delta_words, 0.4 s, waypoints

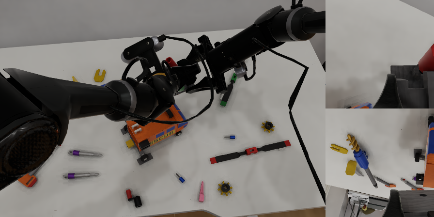R 63 568 426, -73 68 -5, 26 21 -94, 58. L 26 539 416, 23 63 74, 87 -48 13, 57. Camera 718, 0 86 51, 100 0 0

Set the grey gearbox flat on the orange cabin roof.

R up 1 tipaway 0 open 15 L near 1 close 11
